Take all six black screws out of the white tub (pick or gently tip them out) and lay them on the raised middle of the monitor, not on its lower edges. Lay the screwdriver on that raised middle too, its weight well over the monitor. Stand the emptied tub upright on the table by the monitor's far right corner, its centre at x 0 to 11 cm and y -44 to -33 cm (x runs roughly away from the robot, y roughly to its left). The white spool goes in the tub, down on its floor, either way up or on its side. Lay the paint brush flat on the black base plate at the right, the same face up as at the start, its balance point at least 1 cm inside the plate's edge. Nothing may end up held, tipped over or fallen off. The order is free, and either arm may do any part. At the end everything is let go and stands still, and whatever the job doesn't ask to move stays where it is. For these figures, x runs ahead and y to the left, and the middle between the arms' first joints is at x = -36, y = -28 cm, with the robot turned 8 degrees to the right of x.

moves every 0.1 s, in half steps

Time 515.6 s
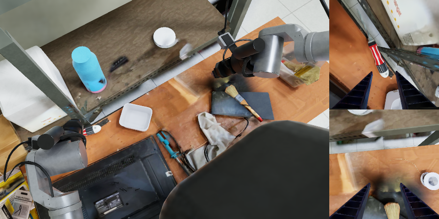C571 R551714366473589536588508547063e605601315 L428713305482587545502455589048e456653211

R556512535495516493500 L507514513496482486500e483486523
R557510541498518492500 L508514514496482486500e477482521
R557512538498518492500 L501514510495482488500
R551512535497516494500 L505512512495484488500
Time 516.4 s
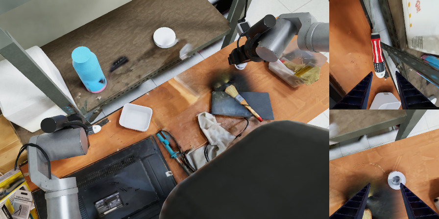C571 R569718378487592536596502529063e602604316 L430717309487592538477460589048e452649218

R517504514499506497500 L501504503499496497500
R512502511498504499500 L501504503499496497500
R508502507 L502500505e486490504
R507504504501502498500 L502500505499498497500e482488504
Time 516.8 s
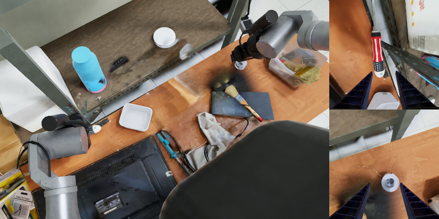C571 R572718381489592536596501526063e601605317 L431717309488592537474461588048e451648219

R505504503501504498500 L497502501498498499500
R507504504 L501504503498496499500
R509504505498502499500 L501504503498496499500
R509502505 L504502505499496497500
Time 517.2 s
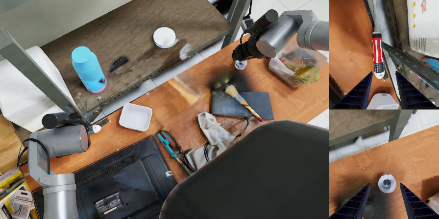C571 R574719382491593537597500524063e600605317 L430718309488593536472462588048e450647220

R507502504498502499500 L503502504e486490504
R504502500 Le486490501
L494500499
hold
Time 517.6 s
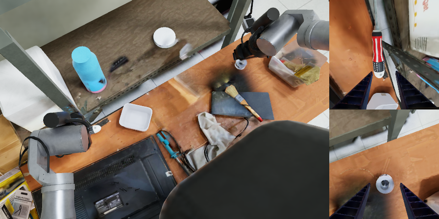C571 R575719382491593536597500523063e600606317 L431718310488593536471462588048e448646220

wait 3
R500526496 L502528501
R501550494 L504554502500502500500
R504542493 L506550497
R506520501 L504530497
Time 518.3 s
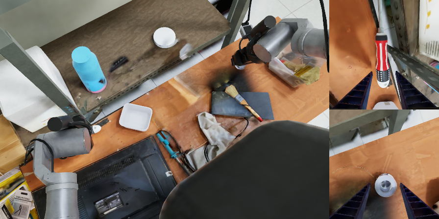C571 R575726381491593536597500523063e598611316 L430726310488593536471462588048e450646221

R502508505503502499464 L504514502500502500464
R499506502500502500464 L506508501500502500464
R500502500500500500478 L505502503500500500478e490494501
R498500499500500500485 L506502501501500498486e490494501
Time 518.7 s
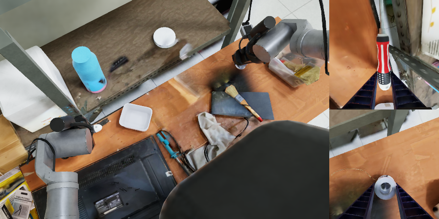C571 R575727382492593537598500522043e597612316 L431727310488593536471462588027e449645222

R499500497500498500485 L499502497500502500486
R498500499500498500485 L499502497498500499486
R500456500 L501454498
R500410500 L501408498
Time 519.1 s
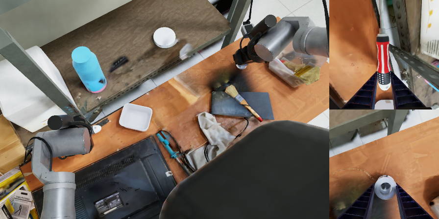C571 R575725380492593536597500523043e599610316 L431725309489593534471464589027e448645221

R497432505 L500428509
R492484498 L503478506
R496504495
hold
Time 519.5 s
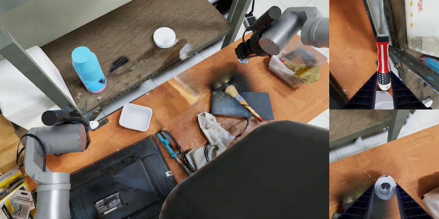C571 R575716382491593537597500523043e602603317 L431716310489593535471463588027e445644219

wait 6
R475496486 L504492484500504500490
R451492473 L509486471500506500490
R434490466 L506484464499506502490
R439490466 L509482464500506500490
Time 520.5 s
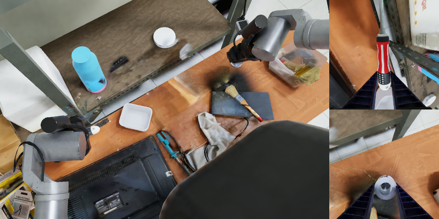C571 R566715376492593537597500522043e601601317 L433713304490593535475463589027e444646214

R440490464 L509482464502508501490
R437490465 L507484463502506501490
R435490464 L509482464500506500490
R434490466 L509482464500506500490
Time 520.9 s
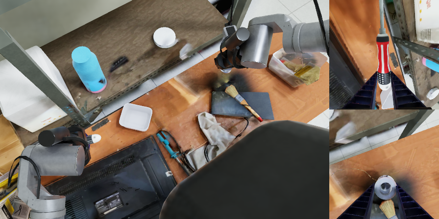C571 R555713369492593536597499522043e598601319 L435710297492593536479463590027e442647206

R433490468 L508482465500506500490
R435488469 L509482464500508500490
R436488467e483520502 L506482464500508500490
R434488466e480522503 L507484463500506500490
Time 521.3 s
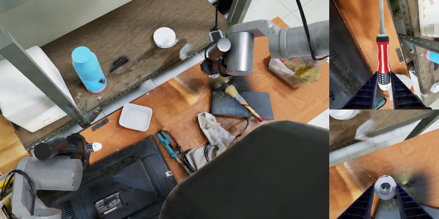C571 R542711363492593537597499523043e594604320 L437707289494593536483463591027e440647199

R435492464499502502490 L509484464501506503490
R436490467 L510486462499506502490
R435488469 L510488462500506500490
R437488470 L508492461500506500490
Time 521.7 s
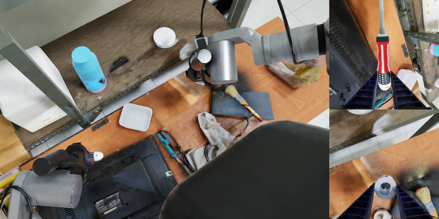C571 R530710356493593536598499522043e587607321 L440704281495593536487463592027e440647191

R435492469 L509496459500508500490e508504461
R435492469 L508498461500508500490e509504459
R436496467 L510500462500506500490
R437496470e461530497 L509502459502506501490
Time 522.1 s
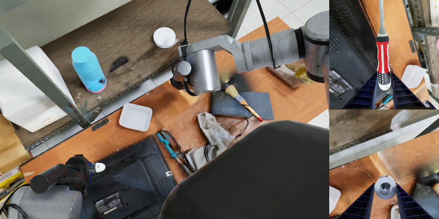C571 R517709349492593536597499522043e579611321 L442704273497593537492463593027e441647183

R440498469e460532494 L509504459502506501490
R441500470 L509506459500506500490
R440500469 L510506462500508500490
R438498472 L510508462500508500490
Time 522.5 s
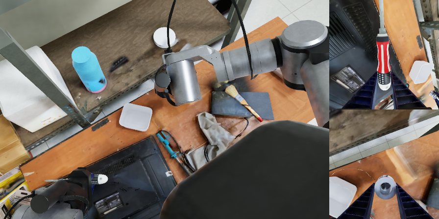C571 R505710341492593536597500522043e569616320 L445705265499593537497463593027e442646174

R440500472 L510508462500506500490
R440500472 L509508459500506500490
R441500470 L510510462502506501490
R442500473 L509512464502506501490
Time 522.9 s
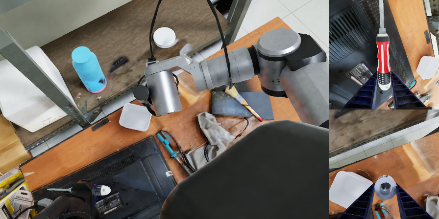C571 R493710334492593536597500522043e557619317 L447707257501593538501462593027e444643166

R442500473e449522476 L509516464500508500490
R442500473e449522472 L506520464500508500490
R440504467 L506520473e518498476
R443506471 L503516481e518502485
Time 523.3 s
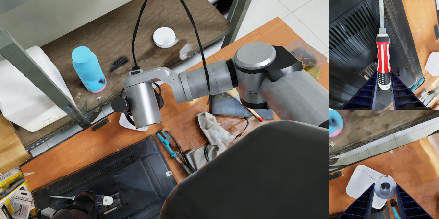C571 R482711328492593536597499523043e548623312 L448711251502593537505463593027e446642160

R448520478 L502514492
R463534484 L498512495
R482528492500502500490 L500510496
R493526501 L501506498
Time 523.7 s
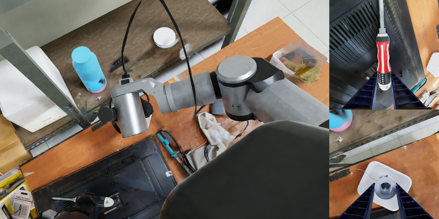C571 R474717324492593536598500522043e539626306 L449713250502593538505462592027e447642158

R498530504
R500530500
R500524500
R500518500
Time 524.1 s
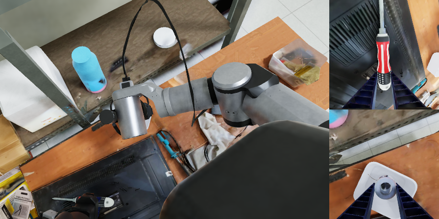C571 R473722324492593536598500522043e537628303 L449713249502593538505462593027e447642158

R500512500
R500510500
R499510502
R500512500
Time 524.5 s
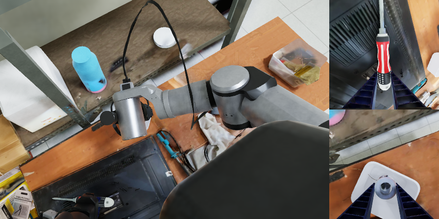C571 R473724324492593536598500521043e537629302 L449713249502593538505462593027e447642158

R500512500
R500510500
R499506502502500501514 L500500500500502500517
R501502503502500501507 L500502500500502500517
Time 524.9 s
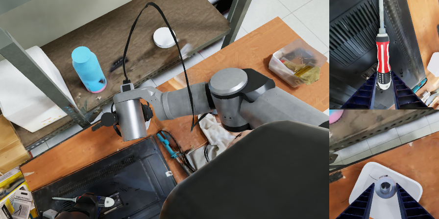C571 R473726324492593536598500522049e536630301 L449713250502593538505462592036e447642158

R500502500 L500502500500500500512
hold
hold
hold
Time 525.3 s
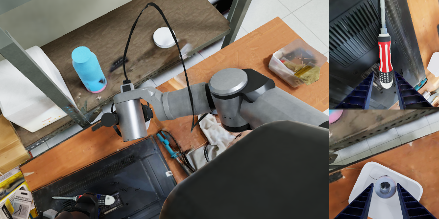C571 R473726324492593536598500522050e536630301 L449713250502593538506462592043e447642159

hold
hold
R501476498 L499468497
R501452498 L500436496
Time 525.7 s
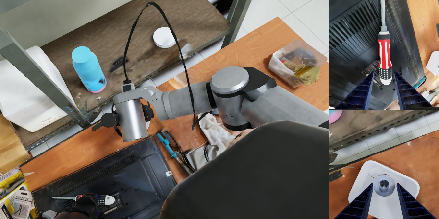C571 R474724324492593537598500521050e537629303 L449710249503593537505463593043e446641158

R496436498 L496416491
R494434494 L495412484
R495450493 L495448488
R497466494 L497484496
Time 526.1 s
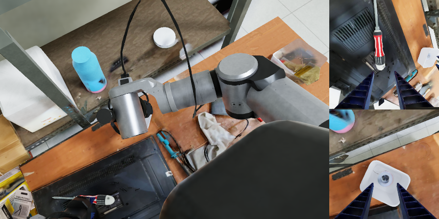C571 R474713323492593537598500521050e539625307 L449697247502592538505462592043e442636156

R501476494 L500498496
R497480496
R497484496 Le505506503
R499484497 Le505506503
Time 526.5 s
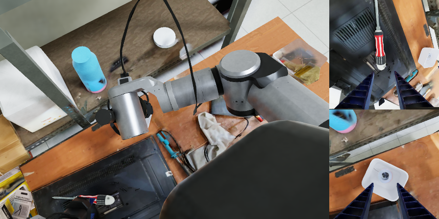C571 R474710322492593537598500522050e540623308 L449697247502593538505462592043e443637156

R499484497
R498484499
R498486499
R498490499
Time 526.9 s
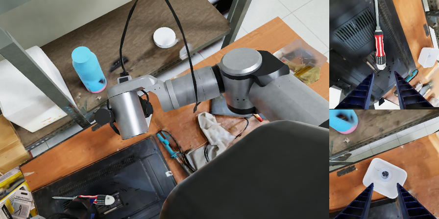C571 R474708321492593537598500522050e540622309 L449696247502593538505462592043e443637156

R498494499
R499496502
R499496502
R499496502
R499496502
R499496502
hold
